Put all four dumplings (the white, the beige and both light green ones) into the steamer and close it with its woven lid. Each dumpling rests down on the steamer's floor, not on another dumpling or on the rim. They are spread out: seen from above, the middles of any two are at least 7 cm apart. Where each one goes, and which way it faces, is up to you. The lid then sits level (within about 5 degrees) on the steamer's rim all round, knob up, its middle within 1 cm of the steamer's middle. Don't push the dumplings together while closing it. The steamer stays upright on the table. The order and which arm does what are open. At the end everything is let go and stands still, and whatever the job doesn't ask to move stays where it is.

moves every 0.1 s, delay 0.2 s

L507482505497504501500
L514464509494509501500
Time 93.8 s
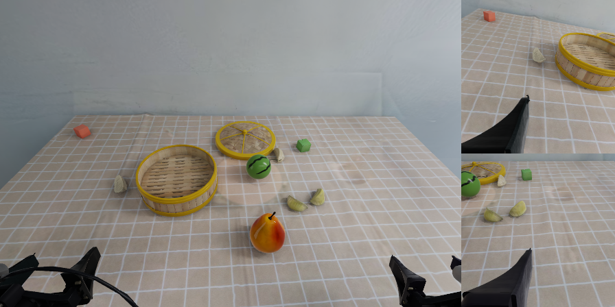C541 R582601295508539592600498493100 L433591295499538593599485507100

L521451517493512502500
L525448522493514502500
L527454528493513502500
L528459531493513503500
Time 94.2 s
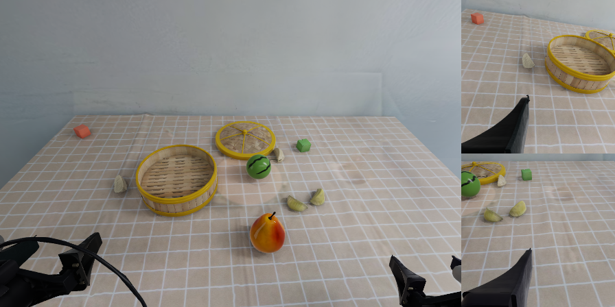C541 R582601295508539592600498493100 L438580299506544590599486500100

L530466532493512503500
L530470532494512503500
L530477531494510502500
L529480530495509503500
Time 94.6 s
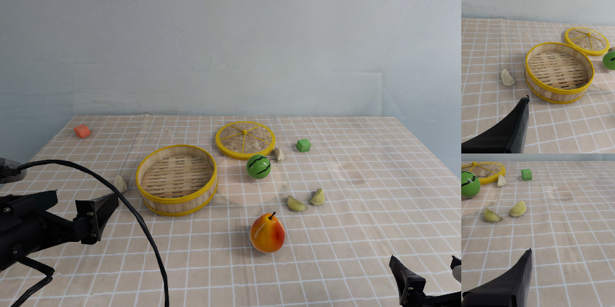C541 R582601295508539592600498493100 L447567308517551584598488487100

L532484529495509502500
L532486530496509502500
L533489530496509503500
L533491529497509503500
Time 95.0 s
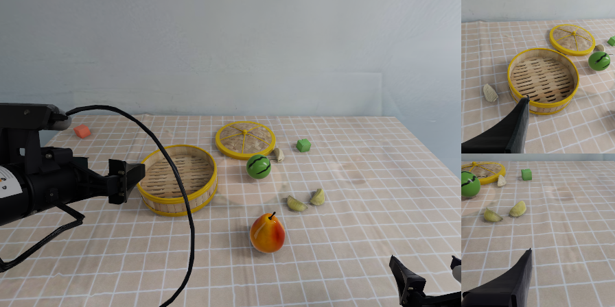C541 R582601295508539592600498493100 L456561318524557579597490477100

L536494527496508502500
L537497527496508502500
L538499526496508503500
L538500526497508503500
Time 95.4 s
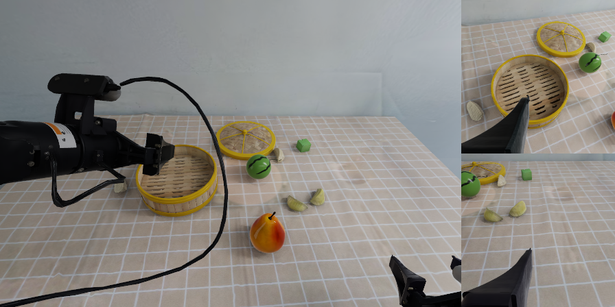C541 R582601295508539592600498493100 L467559328529562573595492469100

L539502524498508503500
L539504523498508503500
L539506522498508503493
L540507521498508503493
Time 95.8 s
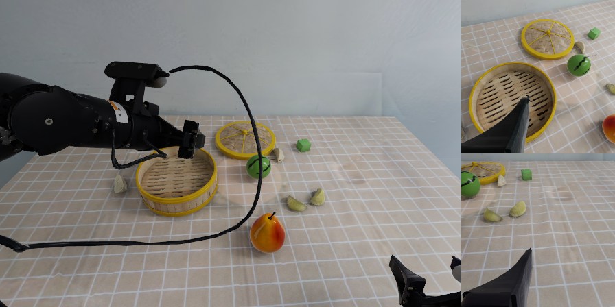C541 R582601295508539592600498493100 L479560337533565568592493462100

L540510519498508503492
L541511517498508503495
L541512516498507503494
L541513514498507503495
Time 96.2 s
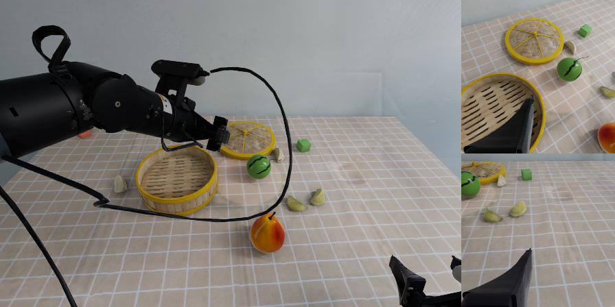C541 R582601295508539592600498493100 L492563344536568563589494455091

L541515513498507502493
L541517512498507503495
L541518510499507503493
L541519508499507503495
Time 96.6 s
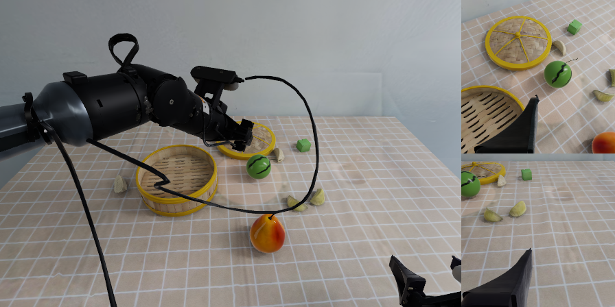C541 R582601295508539592600498493100 L505569349539571558586495449082

L540520506499507502494
L540520506499507502500
L540521504499507503495
L540522503499507503500
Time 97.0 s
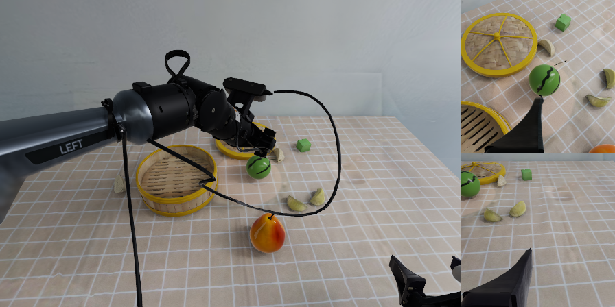C541 R582601295508539592600498493100 L517576352541574554582496443074

L539524501499507503500
L538525500500507503500
L537525498500507502500
L537525497500507502500
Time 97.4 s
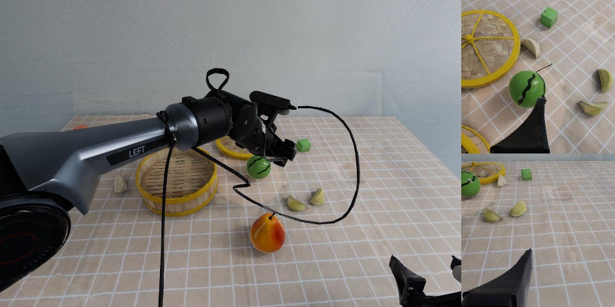C541 R582601295508539592600498493100 L529585353542576549578497438071

L537525496500507502495
L537525495500507502495
L536526493500507502500
L535528491500507502500
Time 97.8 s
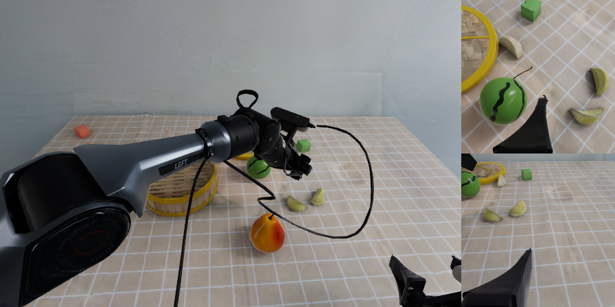C541 R582601295508539592600498493100 L540595353543578545574498433068

L532527490500507502500
L527523491500506502500
L523518492500505501500
L516509494501503501500
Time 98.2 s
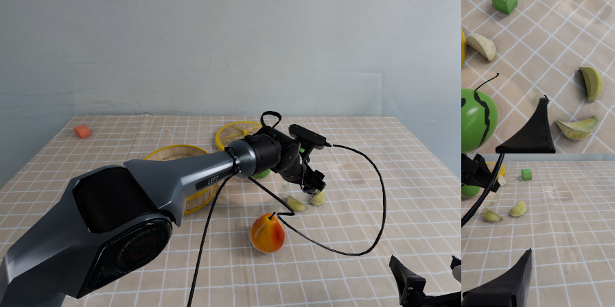C541 R582601295508539592600498493100 L550605350544580541569499428067

L513507494501503501500
L513506494
L512507495
L511507495500502500500
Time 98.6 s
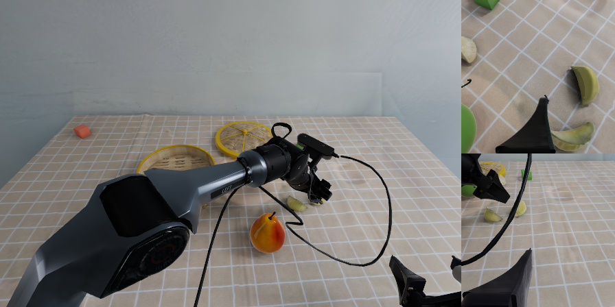C541 R582601295508539592600498493100 L555610349544581540567500426067

L510505496
L510504496500502500500
L510504496
L510505494500503500500
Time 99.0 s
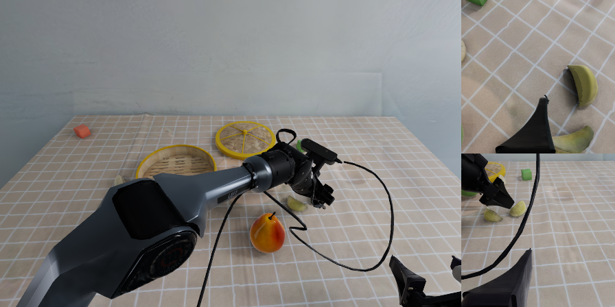C541 R582601295508539592600498493100 L557613348544581539566501425067

L508502495
L507500496
L506498496
L506498496
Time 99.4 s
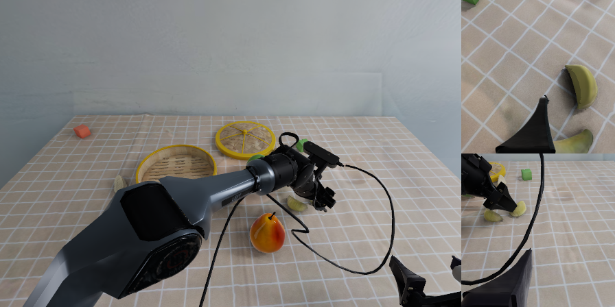C541 R582601295508539592600498493100 L558615347544581538565501424067

L505498496
L505498496
L504499496
L503499498
hold
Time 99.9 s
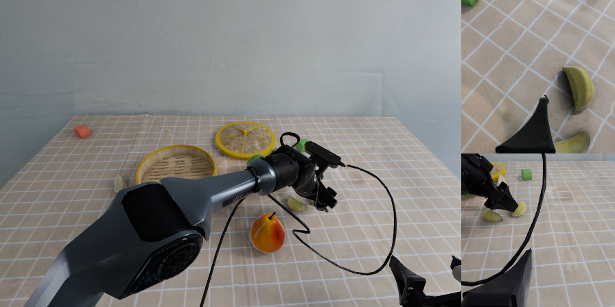C541 R582601295508539592600498493100 L559615347544581538564501423067

hold
hold
hold
L506506502502497502486
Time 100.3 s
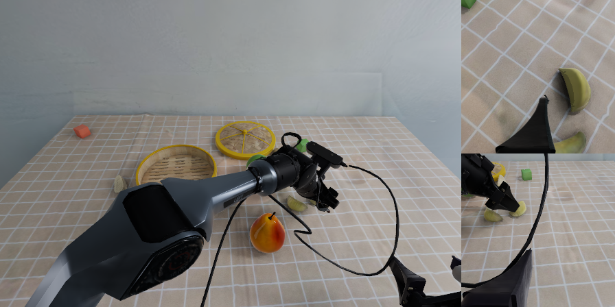C541 R582601295508539592600498493100 L560614346545581538564501423067

L512512504504494504486
L514516506505494504493
L512518507505495504500
L508515508503497503500
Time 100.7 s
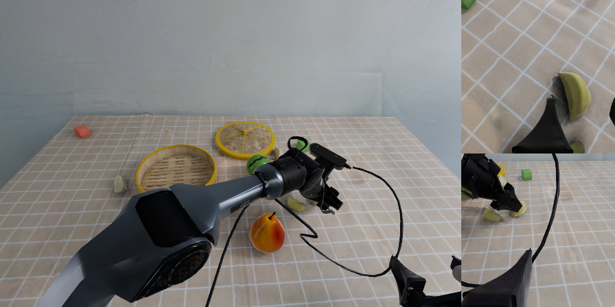C541 R582601295508539592600498493100 L563616347542581541566503425053

L505512510502498501500
L502507508
L501504507
L500503506501499501460
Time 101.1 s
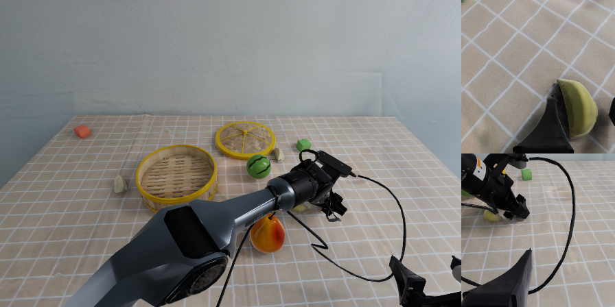C541 R582601295508539592600498493100 L566622349539581544568507427053

L499501506501499501460
L498501505501499501463
L498501504501499501468
L498500504501499501468
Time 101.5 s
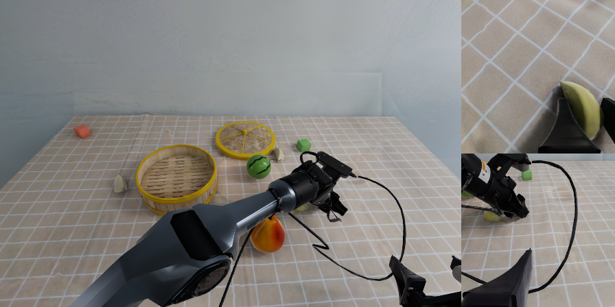C541 R582601295508539592600498493100 L567623349539581544568507427033

L497500504501500501468
L496496502
L494491501
L484476499
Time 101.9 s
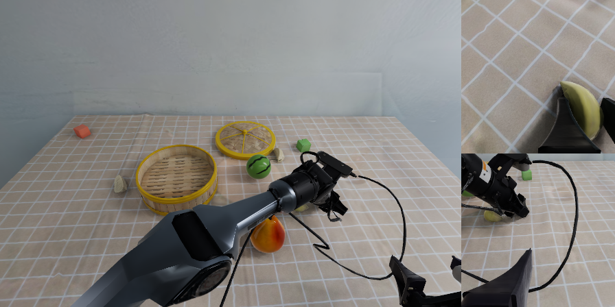C541 R582601295508539592600498493100 L567623350539581544568507427033

L476461497501501502490
L468451500502506504490
L463448503502511506490
L458456504500514508490
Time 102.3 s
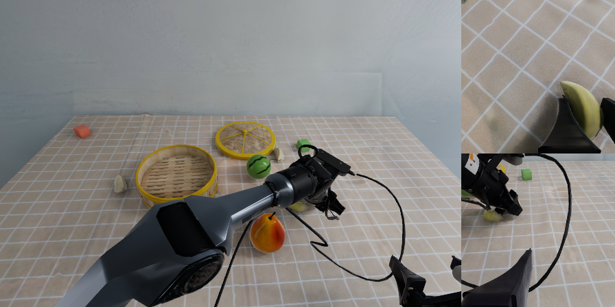C541 R582601295508539592600498493100 L562618347536583543567509426033

L456466502499515510490
L458473501498516509490
L459478501498515508490
L461480501498515507490
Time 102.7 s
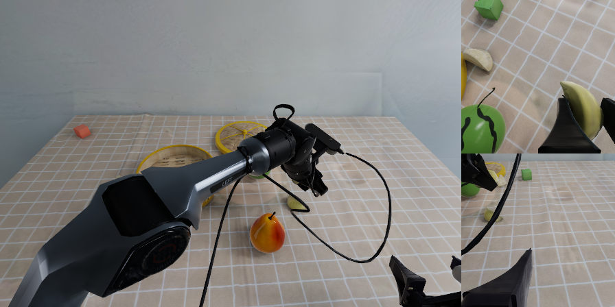C541 R582601295508539592600498493100 L549603349535585538554515417033

L461481501498514507490
L460483502498514506490
L459485502498513505490
L458487502498513504490
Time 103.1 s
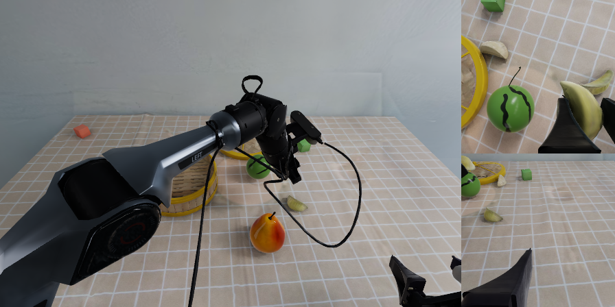C541 R582601295508539592600498493100 L537597350534589531538517409033

L458489503498513504490
L458491502498513503490
L458493502498513502490
L458495502499513501490
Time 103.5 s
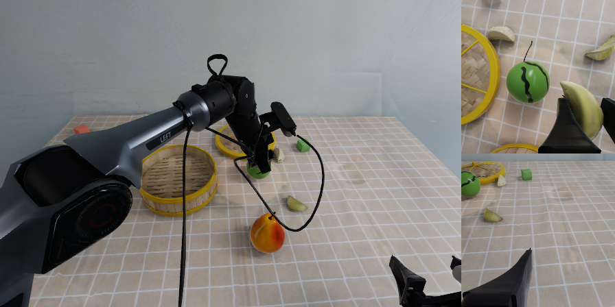C541 R582601295508539592600498493100 L523593351533591524524517404033

L458497503499513500490
L459501502499513500490
L459504502499512500490
L460508501499512499490
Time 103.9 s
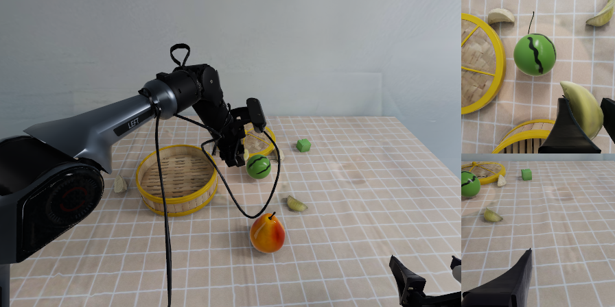C541 R582601295508539592600498493100 L509593353534592519510517402033

L461510501499512499490
L475506500500509498490
L480508499499507498490
L482510498498505498490
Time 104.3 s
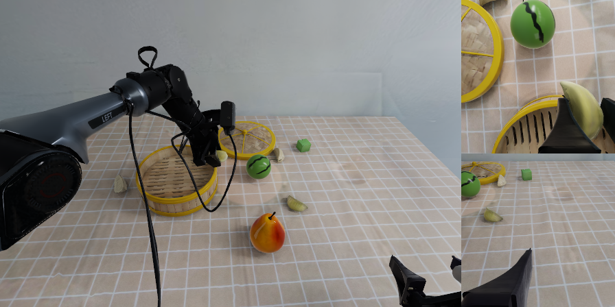C541 R582601295508539592600498493100 L495596355536592515497517401033

L482511498498505499490
L487508498498503499490
L490509497
L491511497497500499490
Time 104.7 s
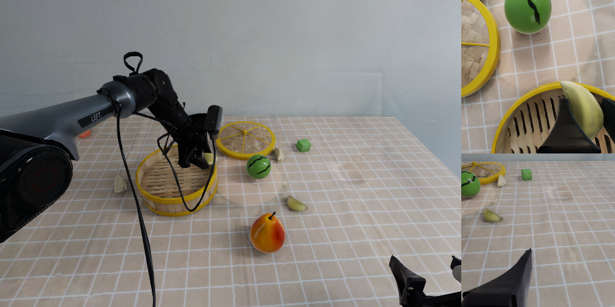C541 R582601295508539592600498493100 L489598355537592513491517402033

L492511497497500499490
L493510498
L493509499
L494510499
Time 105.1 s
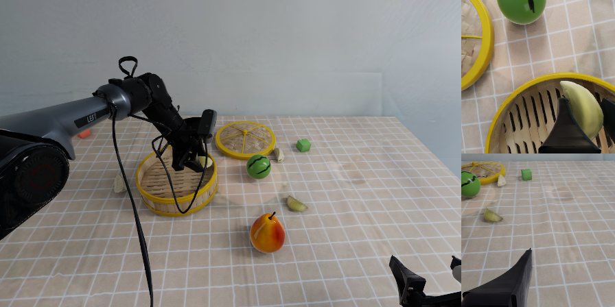C541 R582601295508539592600498493100 L486601354537592510490515402033

L495509501498499499490
L495509501
L497506501
L498504500
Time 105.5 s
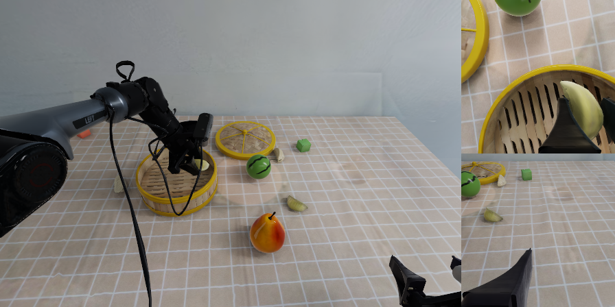C541 R582601295508539592600498493100 L484603354537593509489514402033

L500503500
L500503500
L500502500
L501502500
L500502500
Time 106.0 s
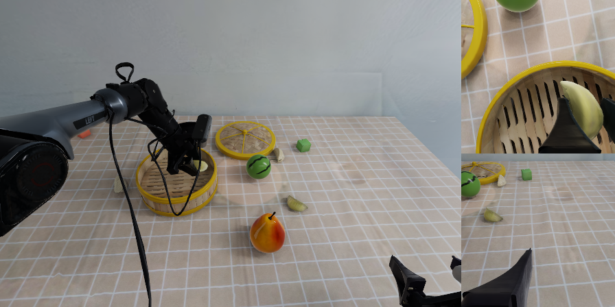C541 R582601295508539592600498493100 L483604354537593509489513401033

hold
hold
hold
hold
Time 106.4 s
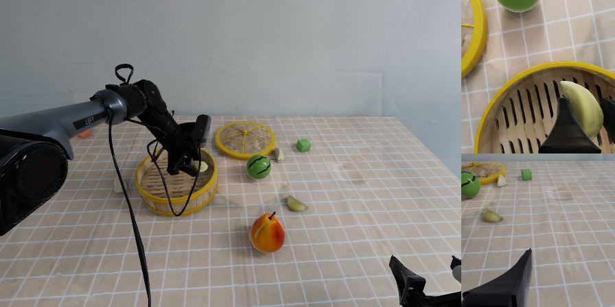C541 R582601295508539592600498493100 L483604354538592508490513401033

hold
L503509500499500500490
L504518501498500501490
L506524501497500501490
L507526501497501501490
L507521500
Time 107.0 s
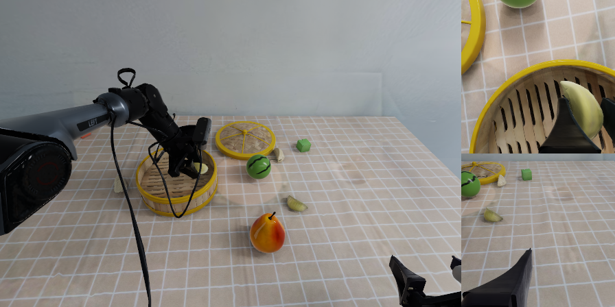C541 R582601295508539592600498493100 L483608355537592508491512401033

L507517499
L506511499
L505508499
L505505499500500500516
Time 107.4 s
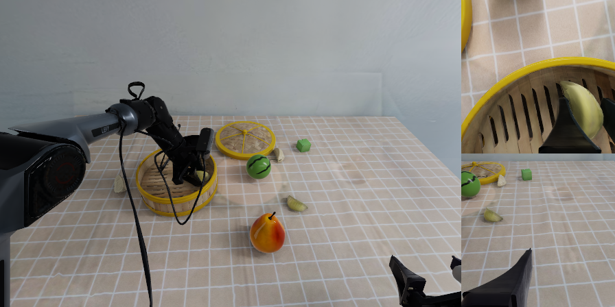C541 R582601295508539592600498493100 L484615355537593505491509401033

L505503499500501500516
L504501499500501500513
L504501499
L503496499
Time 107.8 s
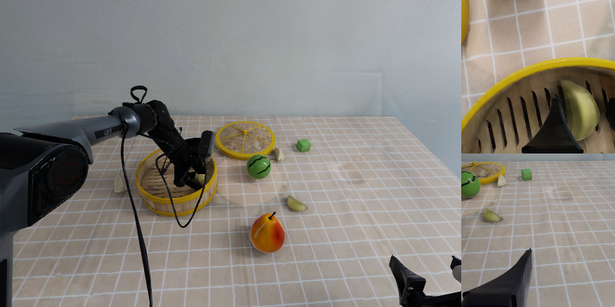C541 R582601295508539592600498493100 L484617355537593505491509401046

L502491498
L503474497501500499500
L505456496503500499500
L516448493502496500500
L526449490501493501500
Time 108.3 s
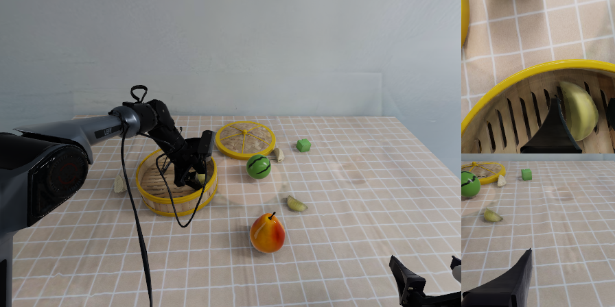C541 R582601295508539592600498493100 L485615355537593506491510401047

L533464487498489502500
L535475486497486503500
L535484487496484503500
L535488489496483503500
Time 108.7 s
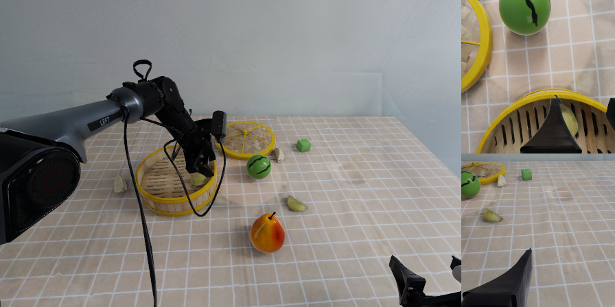C541 R582601295508539592600498493100 L494601353537592510500510401047

L535491491497482503506
L536495491497482503506
L535502491497482503509
L536505492497482503507
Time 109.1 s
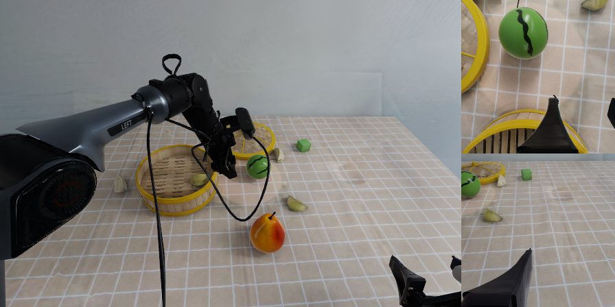C541 R582601295508539592600498493100 L507598350532594511518506402051

L536506494498481502510
L536506495499480502507
L536507495500480501509
L536507495501480500506
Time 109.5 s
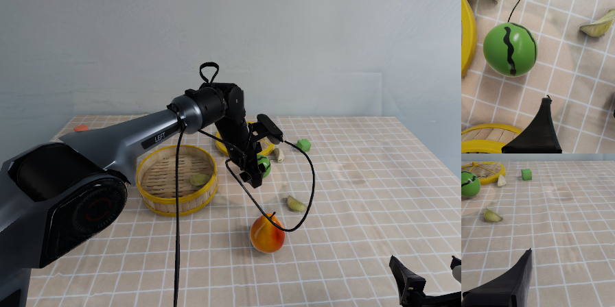C541 R582601295508539592600498493100 L519601346527596512537502407063

L536509496502480499506
L536510497503479498500
L524505500503485498500
L521504501503487498500
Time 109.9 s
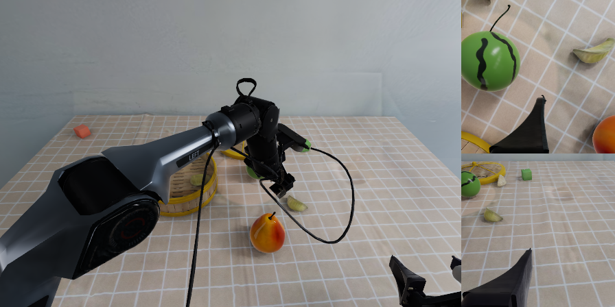C541 R582601295508539592600498493100 L531606344522596516556501417072

L520504502503489497500
L521504501504489497500
L515502501504492498500
L513501502503495499500
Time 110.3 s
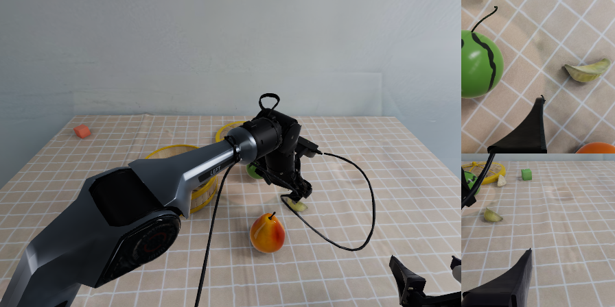C541 R582601295508539592600498493100 L538610343521596520567500426073

L511500503503497499500
L510500503503498499500
L509500501
L509499502503499499500
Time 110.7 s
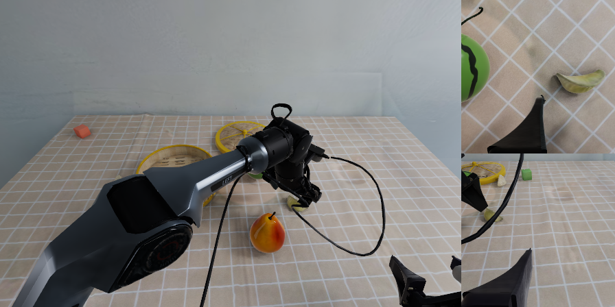C541 R582601295508539592600498493100 L542612342521595522572500430073

L509499502503499499500
L509499502503499499500
L508498503503500499500
L506496503503500499500
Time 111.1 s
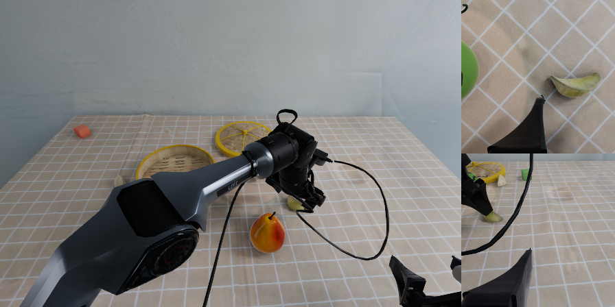C541 R582601295508539592600498493100 L545614341521595521572500431073

L504495504503500500500
L503494504503500500500
L502494503503500500500
L501494503
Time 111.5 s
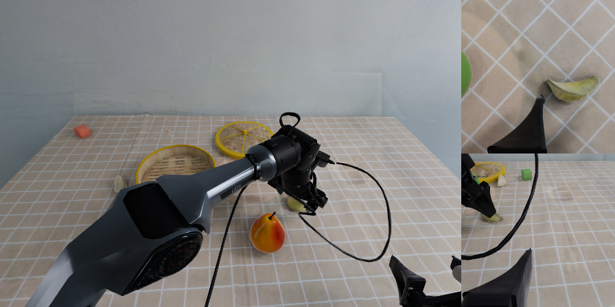C541 R582601295508539592600498493100 L546615341521595522572500431073

L500495503
L500495502
L499497501
L500498500
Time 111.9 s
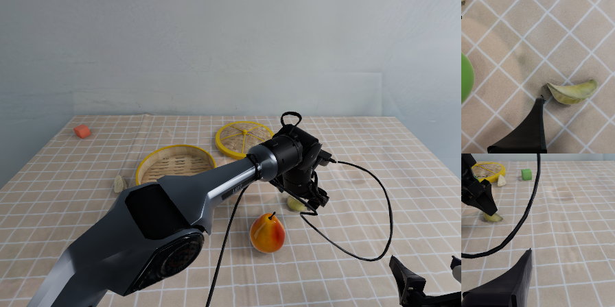C541 R582601295508539592600498493100 L547614342521595523572501431073

L500498500
L500498500
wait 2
L503506503500496500500
L507513506500493500500
L508521507500491500500
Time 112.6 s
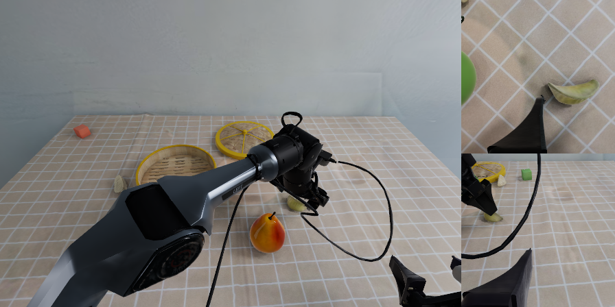C541 R582601295508539592600498493100 L547614342521595524572501431073

L508528507499492501500
L505526505499495501500
L503521505
L502515503
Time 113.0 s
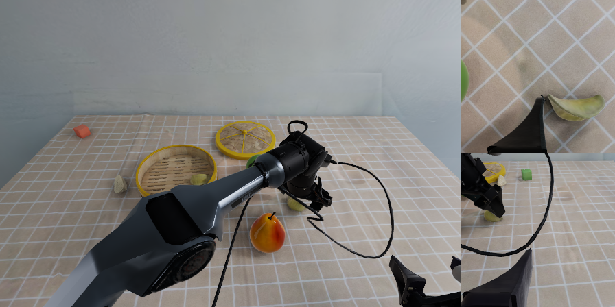C541 R582601295508539592600498493100 L549619345519594527578502437073

L502511504
L501508503500500500460
L501507503500500500460
L501506503500500500460
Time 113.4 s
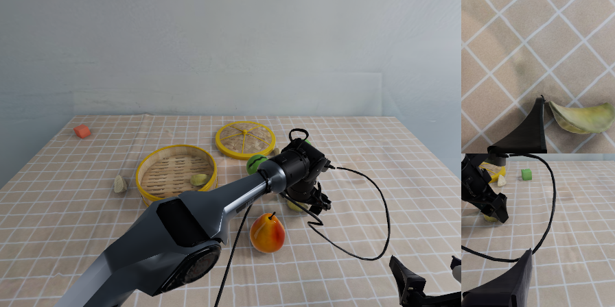C541 R582601295508539592600498493100 L550623345519595526579502438066

L500505502500500500460
L499505501500500500460
L499506501
L498501501
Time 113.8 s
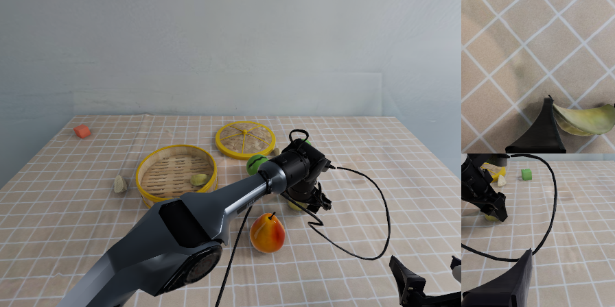C541 R582601295508539592600498493100 L550623346519595527579502438059

L496496500
L485481503500498500490
L475467506500496500490
L468460511501496499490
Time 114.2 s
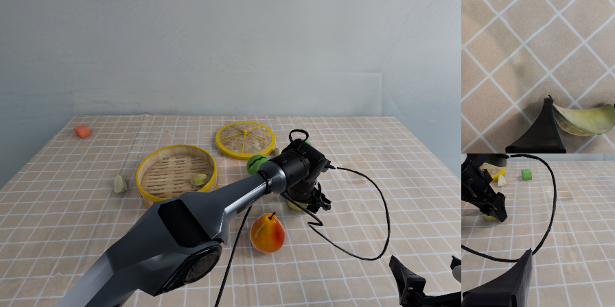C541 R582601295508539592600498493100 L550623345518595526579502438059

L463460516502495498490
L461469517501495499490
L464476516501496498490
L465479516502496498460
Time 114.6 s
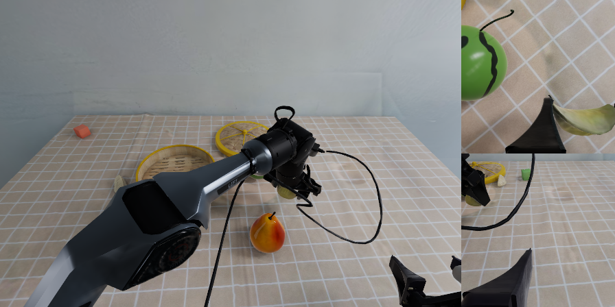C541 R582601295508539592600498493100 L540612348517595528582502442050

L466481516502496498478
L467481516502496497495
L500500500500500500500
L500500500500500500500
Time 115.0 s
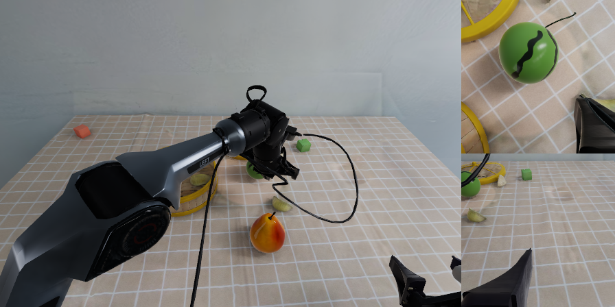C541 R582601295508539592600498493100 L527605354516594530585503447000

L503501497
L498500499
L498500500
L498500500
